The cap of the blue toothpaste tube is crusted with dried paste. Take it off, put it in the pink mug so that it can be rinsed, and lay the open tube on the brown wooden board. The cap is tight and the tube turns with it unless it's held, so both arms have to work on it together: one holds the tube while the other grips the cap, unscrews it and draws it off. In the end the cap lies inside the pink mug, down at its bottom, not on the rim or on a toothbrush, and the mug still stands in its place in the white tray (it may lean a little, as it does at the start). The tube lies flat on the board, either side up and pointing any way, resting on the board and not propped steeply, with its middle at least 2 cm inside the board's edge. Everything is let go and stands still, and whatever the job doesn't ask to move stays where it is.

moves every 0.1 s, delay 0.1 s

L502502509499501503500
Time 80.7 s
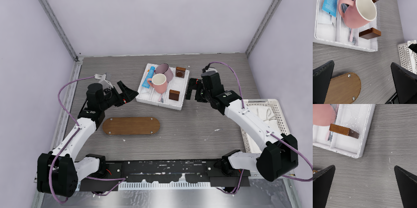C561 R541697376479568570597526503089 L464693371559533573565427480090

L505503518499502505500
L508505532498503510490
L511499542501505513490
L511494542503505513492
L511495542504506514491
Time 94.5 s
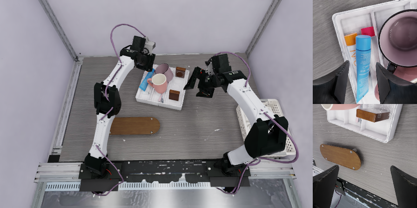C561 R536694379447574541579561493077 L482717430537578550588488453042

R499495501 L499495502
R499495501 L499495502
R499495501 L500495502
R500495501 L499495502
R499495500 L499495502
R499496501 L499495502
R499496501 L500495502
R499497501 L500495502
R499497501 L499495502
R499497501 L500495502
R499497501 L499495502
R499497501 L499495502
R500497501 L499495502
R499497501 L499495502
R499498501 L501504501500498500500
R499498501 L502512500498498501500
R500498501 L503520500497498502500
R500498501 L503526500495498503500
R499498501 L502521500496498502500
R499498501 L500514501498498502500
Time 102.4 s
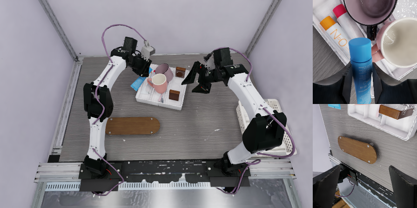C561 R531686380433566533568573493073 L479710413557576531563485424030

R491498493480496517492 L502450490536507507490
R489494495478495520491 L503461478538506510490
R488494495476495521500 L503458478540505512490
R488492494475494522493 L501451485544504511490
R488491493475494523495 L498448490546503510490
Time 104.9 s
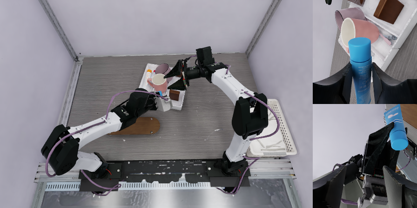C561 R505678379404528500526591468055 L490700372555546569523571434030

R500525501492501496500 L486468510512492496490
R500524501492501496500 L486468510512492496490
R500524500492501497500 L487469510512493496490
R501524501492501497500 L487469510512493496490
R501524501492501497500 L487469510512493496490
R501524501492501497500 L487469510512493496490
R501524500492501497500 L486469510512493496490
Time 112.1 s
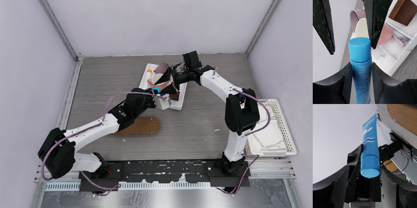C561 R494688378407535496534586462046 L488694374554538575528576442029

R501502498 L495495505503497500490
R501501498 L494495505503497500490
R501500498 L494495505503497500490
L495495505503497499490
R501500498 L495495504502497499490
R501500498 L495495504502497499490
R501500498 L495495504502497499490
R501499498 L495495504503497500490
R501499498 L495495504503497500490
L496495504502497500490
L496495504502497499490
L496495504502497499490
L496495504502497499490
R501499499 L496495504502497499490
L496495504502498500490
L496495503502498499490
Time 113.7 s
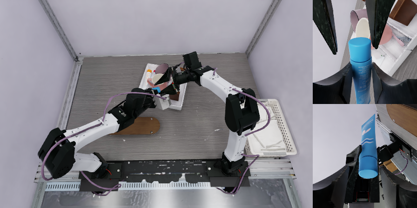C561 R494689378407535496534586462046 L488694374553538575528576442029

L497495503
L498495503
R501499499499501499460 L498495503
R501499499499501500460 L498495503
R501498499500500500465 L498495502
R500497499501500501473 L498498501
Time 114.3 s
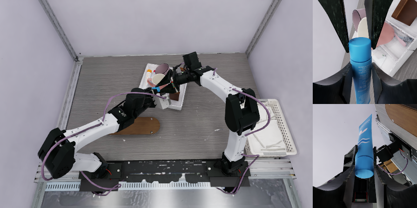C561 R495690378407536496535585461027 L487693374553537577529577443029

R500497499501500501473 L498498501
R500497499500500501473 L498498501
R500496499513495501490 L498498501
R500496500525489501490 L499497501
R500495500546480502490 L499497501
R499494500564473503490 L499496502
R499495500576467503490 L497497502
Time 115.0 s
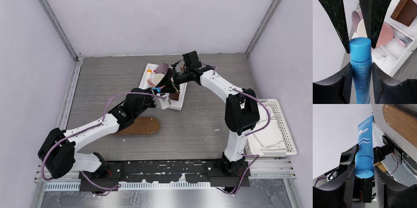C561 R495689378407537496537591481027 L488693374553537576529577443029

R498497499581465503490 L496499501
R499498499583464503490 L495499501
R500498500584464503490 L495498502
R501496501585464503490 L494496502
R501496501585464503490 L494494503
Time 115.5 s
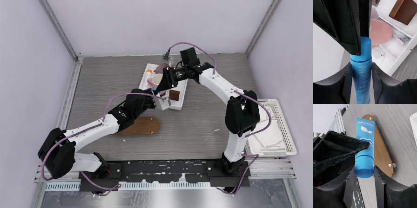C561 R493686377408539493523567571027 L487695374553538576528577442029

R501497502576468502490 L494494503
R501500502566472502490 L495496502
R500502503545481501490 L496497502
R500503504528489500490 L497497502
R501502504516495500490 L497496502
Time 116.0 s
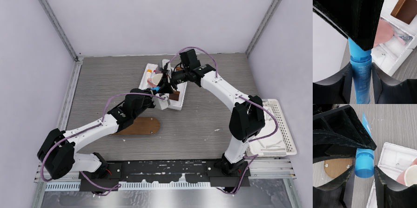C561 R492684374409541493492499600027 L486694374552537576529577443029

R502501504510498500490 L498496502
R502501504507499500490 L498496501
R501501504505500499490 L498496501
R501501504504500499490 L499495501
R501501504503500499490 L498496501
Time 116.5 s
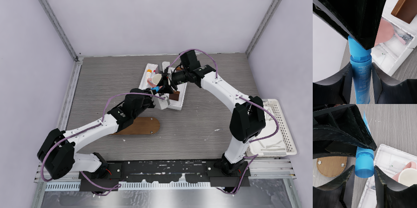C561 R492684374409542493488491599027 L486694374552538577529577443029

R501501504503500500490 L498496501
R501501505503500500490 L498496501
R501501505503500500490 L498495501
R501501504 L499495501
R501501504 L499495501
R501501504 L499495501
R501501505 L499496501
R501501504 L499496501
R501501504 L499495501
R501501504 L499495501
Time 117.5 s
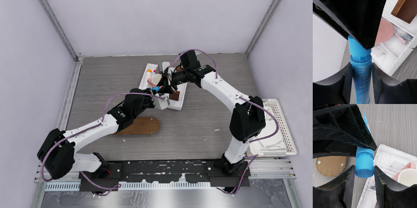C561 R492684374409542493488490599027 L486694374552538577529577443029

R501501504 L499495501
R501501504 L499496501
R501501504 L499496501
R501501504 L499496501
R501501504 L499496501
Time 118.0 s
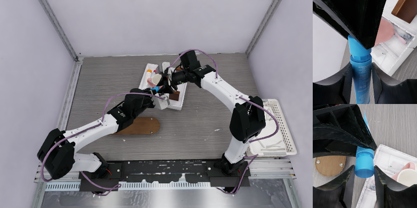C561 R492684374409542493487489599027 L486694374552538577529577443029

R501501503 L500495501
R501501502 L500496501
R500501502 L500496500
R500502502 L500496500
R507499502 L500496500
R514496502 L501496500
R520493501 L501496500
R526490501 L501496500
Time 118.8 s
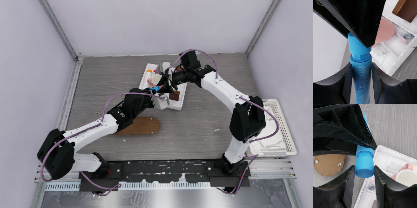C561 R493683374409541493486487598027 L485694374552537577529577443029

R530489502498502498490 L501496500
R530488502498502498490 L501496500
R518485507497505497490 L502502498497501501490
R508485514496508497490 L502507495493501503490
R497489524494514494490 L502510489486503504490
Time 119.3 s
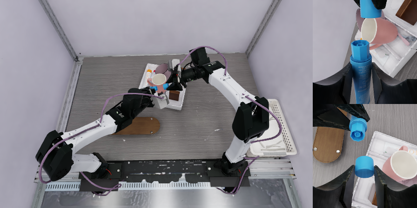C561 R503683378411545498492488599027 L485692374552535578530577445029

R490497533491519492490 L502511484480504505490
R485507539488523491490 L503510479475505505490
R481513540486524490490 L502513475471505505490
R480513542487525490490 L500520472468505506490
R481508544488526491490 L498526469466505507490
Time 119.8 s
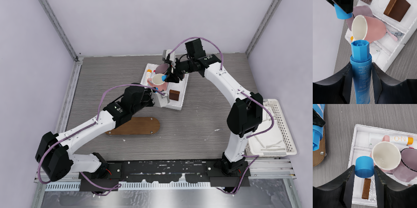C561 R501683392417554515512492599027 L486690370554548569525569432029

R483509542488527490490 L498530468464506508490
R484512539487527490490 L498534466463506509490
R483523533487524490490 L494535466462506510490
R483534526486520490490 L491535464463505509490
R489533513487514492490 L491530469469504508490
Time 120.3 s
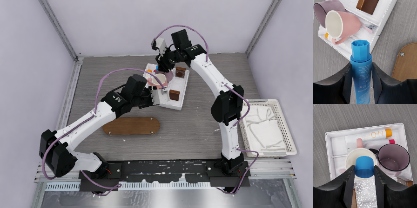C561 R494686410431565532539496592027 L486692363555569548517547413029

R490533504489510494490 L486531468469504507490
R491530498491506495490 L483532467468505507490
R491516497495504498490 L475535468466505507490
R489511497496502500490 L472536467466506508490
R491506496497501501490 L477531469471506507490
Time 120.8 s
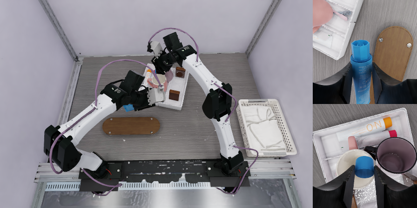C561 R492697414440573533548499588027 L479698358552582526513523404029

R491502496497501502490 L481527469474507505490
R491502496497501502490 L485521471477507504490
R491502496497501502490 L485519473478506503490
R491502496497500502490 L486519475479505503490
R491502496497500502490 L489517476480505503490
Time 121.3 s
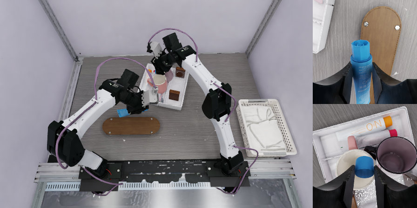C561 R492697414441573533548499588027 L472705354548587510508506401029

R491502496497500502490 L491514476481504502490
R491502496497500502490 L492513476482504502490
R491502496497500502490 L492512477482503502490
R491502496497500502490 L492512477482503502490
R493500496 L493512478482503502490
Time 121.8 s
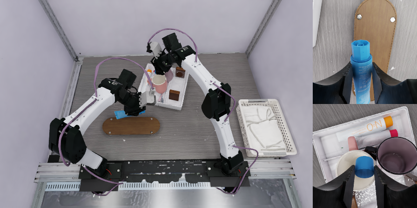C561 R492698414441574533548500587027 L469707353547588502506499400029

R495499496 L495510479484502502490
R497497498 L497507480485502501490
R498497498 L499505480487502501490
R498497498 L499505480487501501490
R498497499 L499505481487501501490
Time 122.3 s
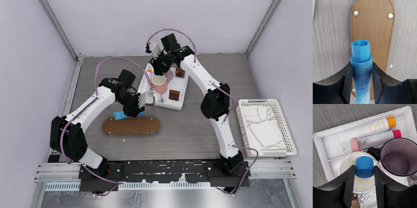C561 R491699414441574532549501587027 L467709352546589499505496400029

R498498499 L499505481487501501490
R498497499 L499505481487501501490
R498498499 L499505481487501501490
R498498499 L499505481487501501490
R498498499 L498504482488501501490
R498498499 L498503484490501501490
R498498499 L497500487493500501490
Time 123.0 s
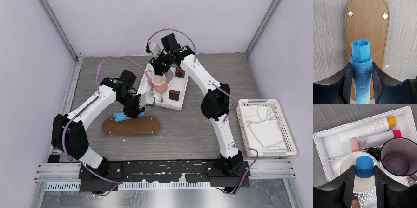C561 R491699414441574532549501587027 L468710350546588493504490401029

R498498499 L497499490495500501490
R498498499 L497499492495500501490
R498498499 L497500493496500501490
R499498499 L497500493496500501490
R499498500 L497501492496500501490
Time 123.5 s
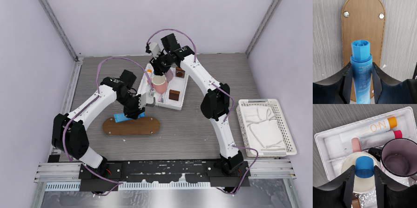C561 R490699414440574531548502587027 L468710349546588491503488401029

R499498500 L496501492496500502490
L496501492496500502490
R500498500 L496501493496500502490
L496501493496500502490
L496501493496500502490
L496501493496500502490
L496501493496500502490
L497501493496500501490
L498501495
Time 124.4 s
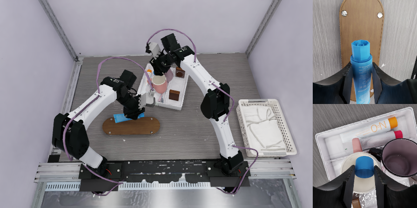C561 R490698413440574531548503588027 L468710348546588489503486401029

L499500497
hold
hold
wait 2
R499506499499501498490 L500506498496500501490
R499514497498503495490 L500513498493501501490
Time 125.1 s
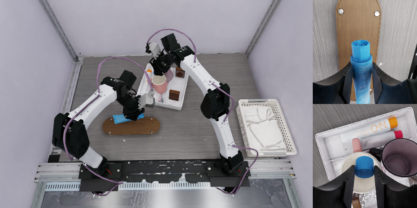C561 R490698413440574531548503588027 L467710348545588488503484401029

R499524495496505492490 L500526496487502503490
R500534494494506489490 L500534494484503503490
R503534496494506489490 L500527494487503502490
R506538497493506489490 L500524495491502501490
R508533500494506490490 L501518497496502499490
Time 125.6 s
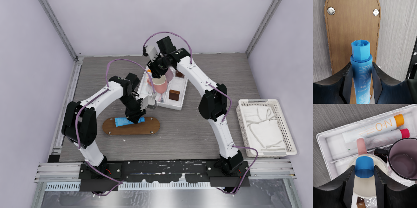C561 R488703411444577530550503587027 L467720347541587473502469405029

R508525501496505491490 L501518497497501499490
R506521501497504492490 L500521496
R504519501497503493490 L499522495
R504518501497503493490 L498520494
R504519501497503494490 L499518495
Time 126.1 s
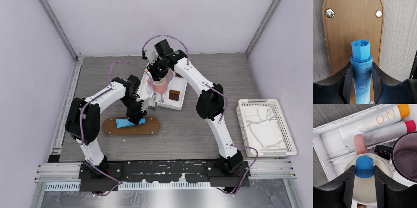C561 R488709411449581528553504585027 L468724348542586470501467406029

R505518500498503494490 L499514495
R505521499497502493490 L499514495
R505524499497502493490 L498514494
R505527500496502493490 L498515493
R505527499496502493490 L497513493
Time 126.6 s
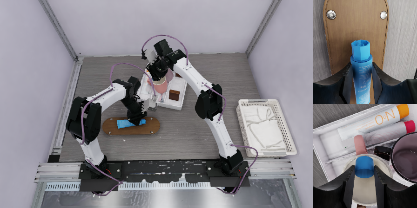C561 R488709412450582529553503585027 L468727348542586471501467405029

R505526499496502493490 L498510493
R506525498496502493490 L498508493
R506524498497502493490 L498507493
R506524498496502493490 L497507493
R506524498496502493490 L497507492
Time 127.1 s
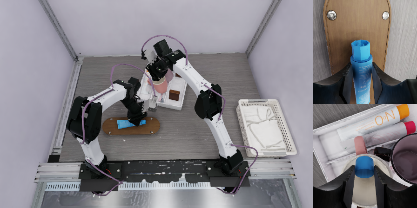C561 R488710412450582529553503585027 L468729348542586471501468405029

R506524498496502493490 L497507492
R507524498496502493490 L497507492
R507524497496502493490 L497507492
R507524497496502493490 L497507492
R507524497496502493490 L498506493
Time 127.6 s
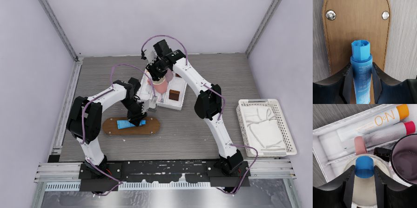C561 R488710412450582529553503585027 L468729348542586470501467406029

R507524497496502493490 L499503497
R507524497496502493490
R506523497496501493490
R506522497496501494490
R507521497496501494490
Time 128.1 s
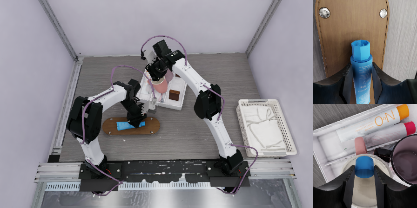C561 R487711413451582529554502584027 L467730346541586469501466406029

R507516495496501496490
R505510495497500497490
R504510495497500498490
R504509495497500498490
R504508495497500498490 L500501500500500500514
R505507494497499498490 L500501500500500500511
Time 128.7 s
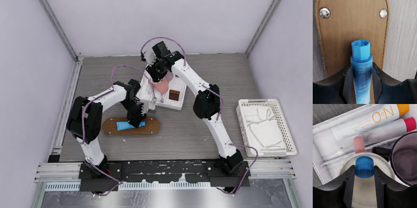C561 R488714413454584529555501583027 L467730346541586469501466406029

R506506494497499498490 L500495501500500500518
R506505493497499498490 L500491507502501501509
R507504492497499498490 L500482509503501501512
R507503492497500498490 L499474512504501501507
R508502491496499498490 L493463509503501502500
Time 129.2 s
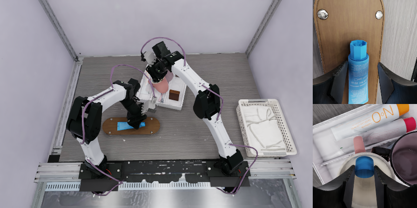C561 R488714413454584530555501583027 L468728346543584468501464407050

R508502491496499498490 L485456503
R508502491496499498490 L484462498
R509501491496499498490 L479464494
R509501491496499498490 L477467491501501503500
R509500490496499498490 L476468492502501502500
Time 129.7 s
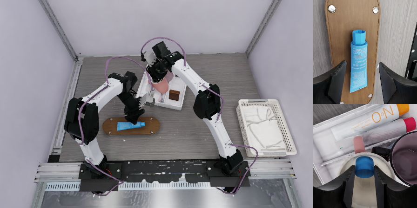C561 R488714413454584530555501583027 L465718348544584468501464407052

R509500490496499498490 L477469494503501502500
R510500490496500498490 L481472494503502502500
R510500490496500498490 L484476494503502503500
R510500490496499498490 L486479495502502503500
R509500490496499498490 L486481496503502503500
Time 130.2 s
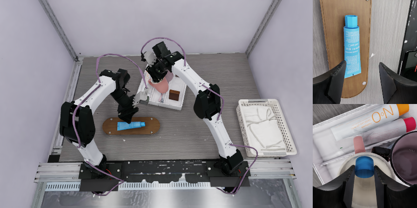C561 R488714413454584530555501583027 L460711347544584468502464407052

R509500490496499498490 L486481497503502503500
R509500490496499498490 L486482497503502503500
R509500490496499498490 L487481497503501503500
R509500490496499498490 L489483497504501503500
R509500490496499498490 L490485498504501503500
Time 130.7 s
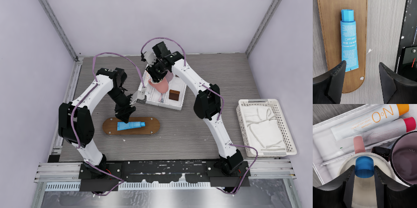C561 R488714413454584530555501583027 L457709346544584467501463407052

R509500490496499498490 L492487498504502503500
R509500490496500498490 L492489499503501503500
R510500490496500498490 L493490499503501503500
R510500491496499498490 L493490499503501503500
R509500490496499498490 L493490499503501503500
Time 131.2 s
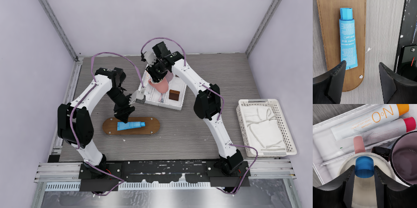C561 R488714413454584530555500583027 L457708346544584468501463407052

R509500491496499498490 L493490499503501504500
R509500490496499498490 L493490499503501504500
R509500490496499498490 L494490499503501503500
R509500491496499498490 L494490499503501503500
R509500490496499498490 L493490500504501503500
R509500490496499498490 L494490499503501503500
R509500490496500498490 L494490500503501504500
R509500491496500498490 L494490500503501504500
R509500491496499498490 L493490500503501504500
R509500491496499498490 L493490499503501504500
R509500490496499498490 L493491499503501504500
R509500490496499498490 L493491499503501504500
R509500491496499498490 L493491499503501504500
R509500491496499498490 L493491499503501504500
R509500490496500498490 L493491499503501504500
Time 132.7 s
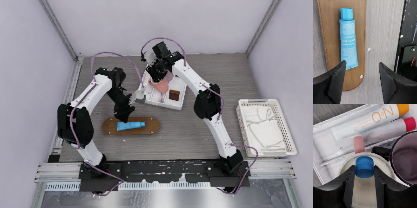C561 R488714413454583530555500583027 L457708346544584468501464407052

R509500490496500498490 L494491499503501503500
R509500491496499498490 L495493499503501502500
R509500491496499498490 L497496499
R509500491496499498490 L498500499
R509500491496499498490
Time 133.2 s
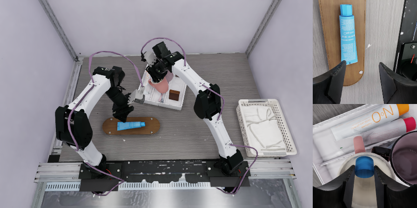C561 R488714413454583530555500583027 L455705346543585470501466406052

R509500491496499498490
R509498490496500498490
R510497490496500498490
R510496490496499498490
R510495490496499498490
R510494490496499498490
R510492490496499498490
R510491490496499498490
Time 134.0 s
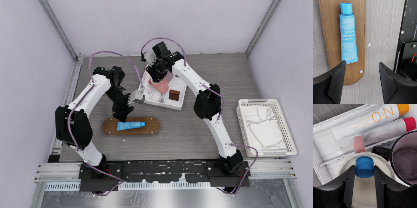C561 R489714413454584530555501583027 L455705346542586470501467406052

R510490491497500498490
R508490494
R507490497
R508490497
R508490498
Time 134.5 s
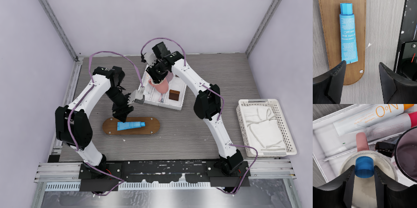C561 R489714411455585527555502584027 L455705346542586470501467406052

R508490498
R508490498
R508490498
R508490498
R508490499
R507490498
R507490498
R506490498
R507490499
R506490499
R505489499
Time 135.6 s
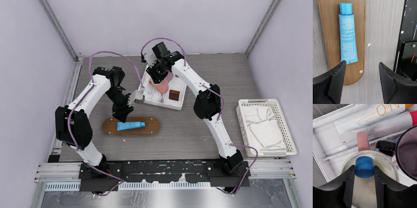C561 R489714410456586527555502584027 L455705346542586470501467406052

R504489499
R504489500
R503489501
R503489500
R502489501
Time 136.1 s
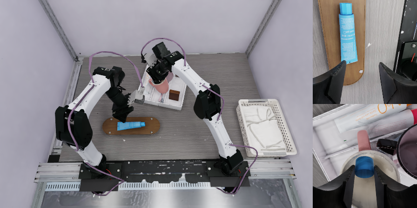C561 R490714410456586526555503584027 L455705346542586470501467406052

R502489501
R502489501
R502489501
R503489502
R503489502
R503489502501500502514
R502489501501500502506
R502489501501499501505
R503491500
R503490501
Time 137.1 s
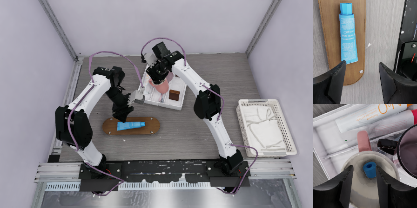C561 R490714409456586525555503584033 L455705346542586470501467406052

R502492503
R501493504
R501493504
R500494505
R500490505503500503500
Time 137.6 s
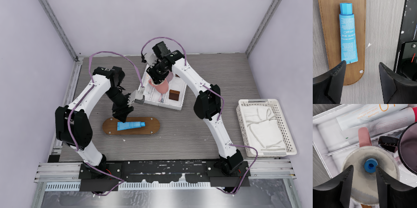C561 R490713409456587525555504584033 L455705346542586470501467406052

R499485505504500504500
R498482505505500506500
R498478505506500507500
R497473505507500508500
R496468504507500509500
R493462501507500509500
R490457499507500509500
